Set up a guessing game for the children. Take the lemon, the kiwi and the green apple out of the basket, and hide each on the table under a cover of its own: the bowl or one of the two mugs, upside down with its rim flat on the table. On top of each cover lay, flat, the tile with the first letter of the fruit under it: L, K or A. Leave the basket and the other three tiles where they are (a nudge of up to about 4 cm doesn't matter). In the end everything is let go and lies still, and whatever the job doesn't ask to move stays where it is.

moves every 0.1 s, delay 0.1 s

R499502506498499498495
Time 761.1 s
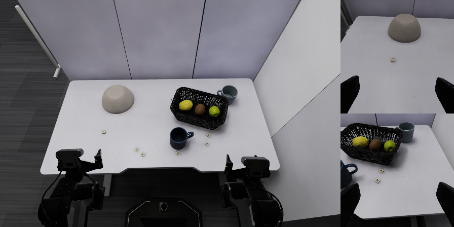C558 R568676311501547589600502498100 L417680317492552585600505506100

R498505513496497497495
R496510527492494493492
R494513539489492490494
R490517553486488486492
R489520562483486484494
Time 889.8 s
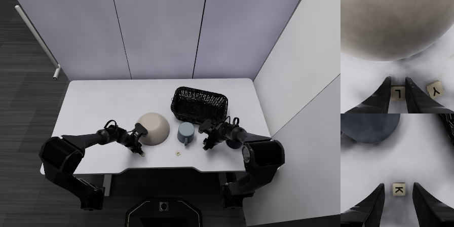C558 R546729349473594522569503573036 L460734345514597518571502429018

L500501499499500500483
L500501498499500500483
hold
hold
hold
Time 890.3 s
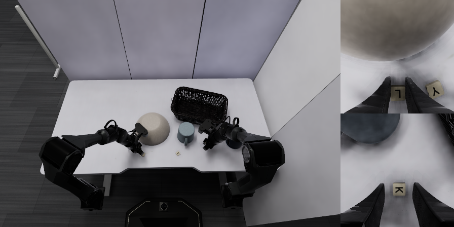C558 R546729349473594522569503573036 L460734345515597518571502429018

hold
L500496499
L500490499
L501477501
L502464504
L506446513503498500490
L508435518504497500490
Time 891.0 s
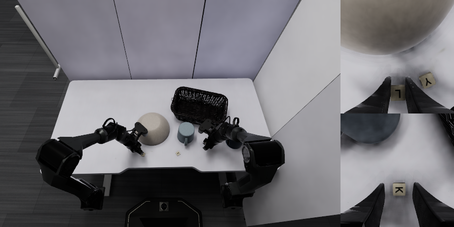C558 R546729349473594522569503573036 L460727344514598513571500429018

L512429525504496500490
L515428529504495499490
L520436537504494499490
L523446542504492499490
L524470545503492500490
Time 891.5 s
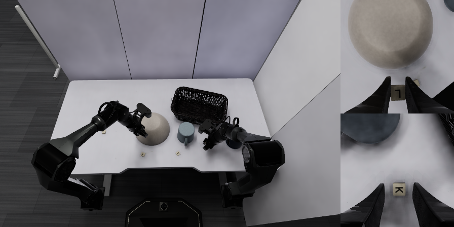C558 R546729349473594522569503573036 L468701357514597518575501434018

L525489546502491500490
L521509541501492501490
L518522535500493502490
L512525524500495502490
L508523518502497501490
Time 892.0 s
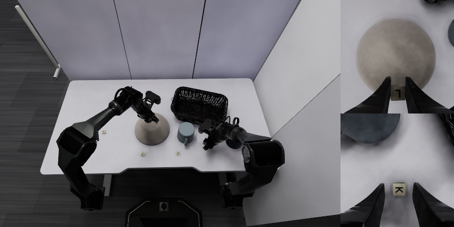C558 R546729349473594522569503573036 L477708371509599514581501441018

L505514513504498500490
L504507510505499499490
L502502507504499499490
L502499506504500499490
L501499505503500499490
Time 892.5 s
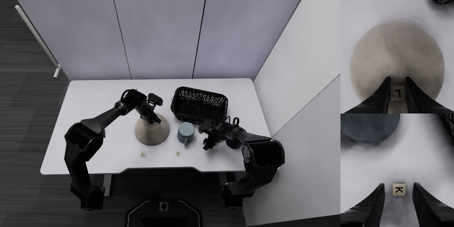C558 R546729349473594522569503573036 L478713373509598516582501442018

L500499505
L500499504
L500499504
L500499504502500500520
L499499504502500500520
L499499503502500500515
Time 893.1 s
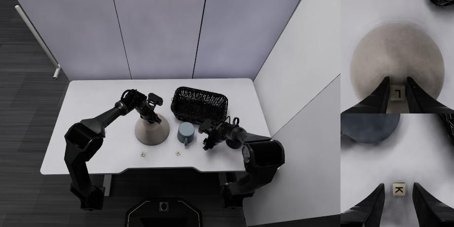C558 R546729349473594522569503573036 L478713374510598517582502442035

L499499502
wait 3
L499494500
L498488498
L497477496
L496467494
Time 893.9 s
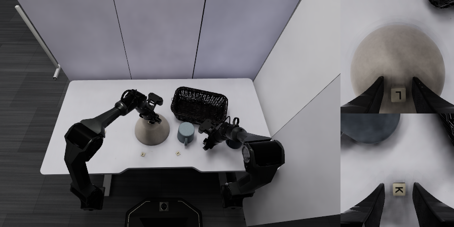C558 R546729349473594522569503573036 L478713373509598517582502442036

L497464495
L498465497
L499475498
L500483499
L501487500
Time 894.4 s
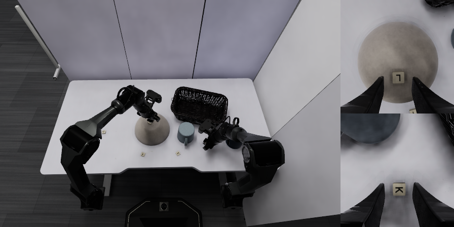C558 R546729349473594522569503573036 L476705372509598516582502442036

L501488501
L501488501
L501488501
L501489501
L501493501
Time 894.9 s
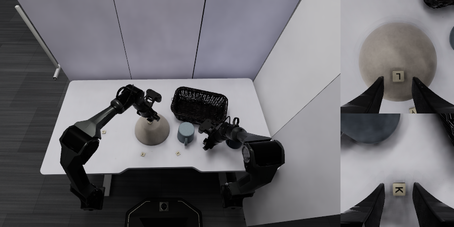C558 R546729349473594522569503573036 L477703372509598517582502442036

L501497500
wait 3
R500502499
R501505499500501500500
R502507499
R502508499501502500500
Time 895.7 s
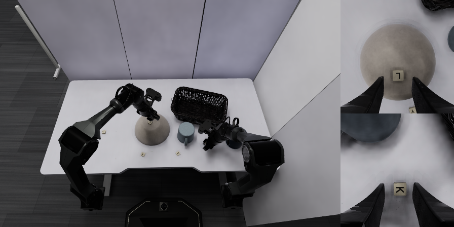C558 R546731348473594521569504572036 L477702372510598518582502442036

R502507500
R502507500
R502507501
R502505501
R502506501
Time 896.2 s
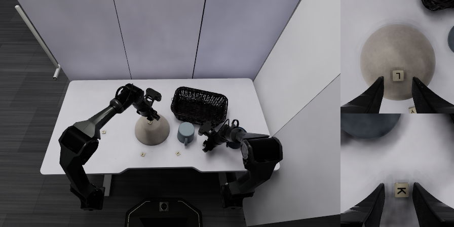C558 R546734348473594522569503572036 L477702372510598518582502442036

R502507501
R502508501
R502508501
R502508501
R500500500500500500500
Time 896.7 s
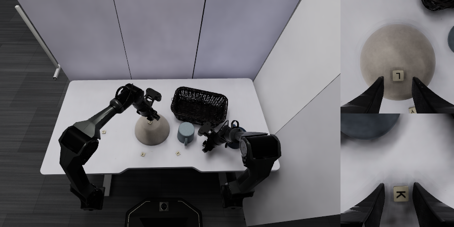C558 R546735349472593524569502572036 L477702372510598518582502442036

R500500500
hold
hold
R501501500500500500464
R501501500500500500464
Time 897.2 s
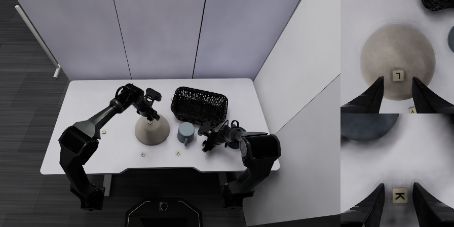C558 R546735349472593524570502572029 L477702372510598518582502442036

R501501500500500500478
R500501499500500500483
R500501499500500500483
R500501499500500500483
hold
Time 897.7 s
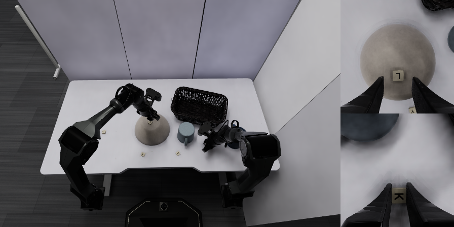C558 R546735349472593524569502572017 L477702372510598518582502442036

hold
hold
hold
hold
R501495499
R501490499
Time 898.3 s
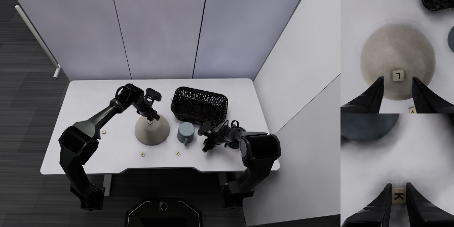C558 R546735349472593524569502572017 L477702372510598518582502442036

R498477500
R496464503500501500490
R489448508501503500490
R483439511502504500490
R472436514501507500490
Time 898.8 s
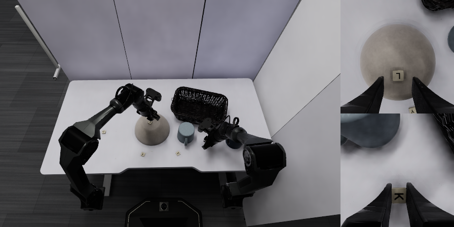C558 R543722350473593523571503570018 L477702372510598518582502442036

R465436516501510500490
R457448519501513500490
R453459522501514500490
R456480521501514500490
R461497518501513500490
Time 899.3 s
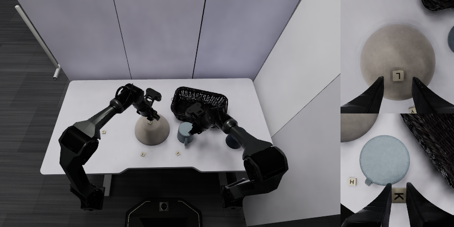C558 R526705358476594526581504558018 L477702372510598518582502442036

R473509513501509499490
R482514512502506500490
R489510511504502501490
R493506510504501501490
R496502507504500501490
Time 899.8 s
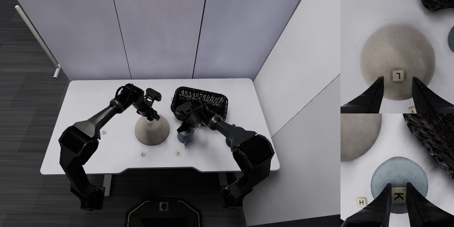C558 R519712360480595525586504551018 L477702372510598518582502442036

R498499505503500501490
R498498504503500501490
R498498503
R499498503
R499498502
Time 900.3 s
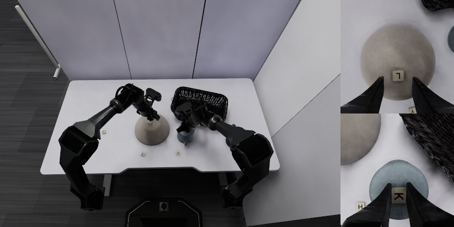C558 R519713361479594527586504551018 L477702372510598518582502442036

R499498502502500500520
R499498502502500500520
R499498502501500500515
R499498501
R499498501
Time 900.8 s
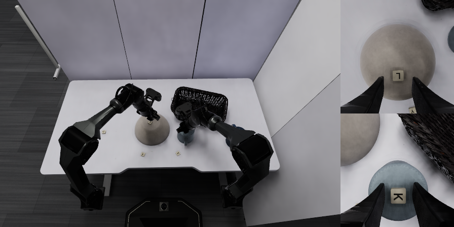C558 R519713361480594528586504551035 L477702372510598518582502442036

R499498501
R499498501
R499498501
R500498501
R500498501
R500498501
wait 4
R501496499 L497499495500500500535
R501492498 L494498491500500500535
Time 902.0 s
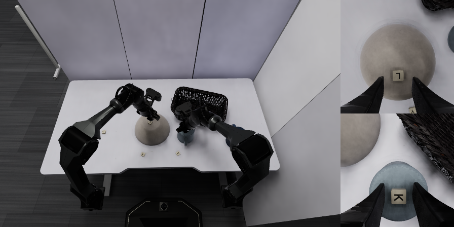C558 R519713362479594528586504551035 L477702372510598518582502442050

R503484498500500500522 L487497481500500501540
R506477498501501500522 L482497473500500501532
R515472501501504500540 L477496465500500500519
R524470505501507500540 L474494460500500500505
R537473512500512500530 L475494461
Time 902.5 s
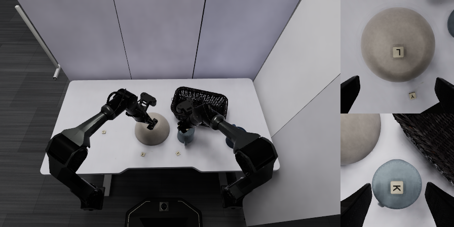C558 R522704361480594528587504549087 L469699360509598518582503442099

R544476516500515500512 L476495465
R545482517500515500500 L482497474
R542487517501514500500 L486499481
R533491514501511500500 L491502489
R525492510501509500500 L494503493
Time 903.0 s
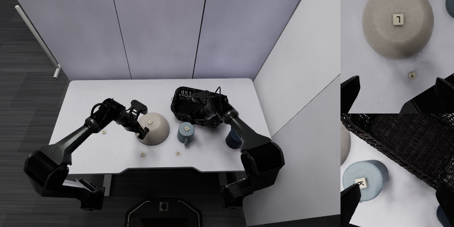C558 R539698369486594532595504530098 L462696350510598519582503442099

R514494506500505500500 L496504496
R507497502 L497504497
R504498501 L497504497
R503499500 L497504497
R502499500 L497503498
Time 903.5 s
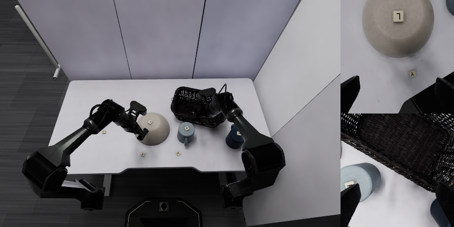C558 R542697370488594532596504527098 L462696350510598519582503442099

L498502499
hold
hold
hold
hold
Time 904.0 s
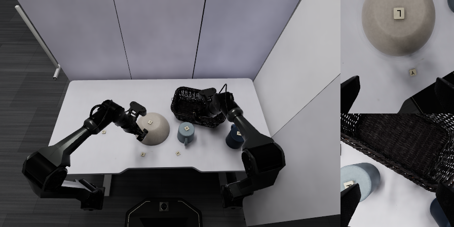C558 R542697370488594532596504526098 L462697349510598518582503442099

hold
hold
hold
hold
hold
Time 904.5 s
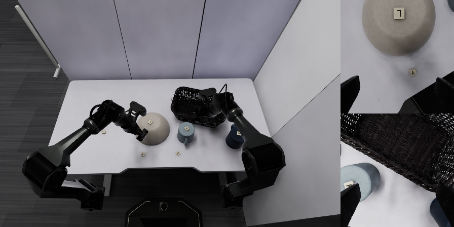C558 R542696370488594532596504526098 L461697349510598518582503442099

hold
hold
hold
hold
hold
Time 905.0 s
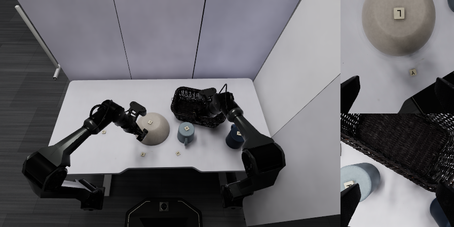C558 R542696370488594532596504526098 L461697349510598518582503442099

done
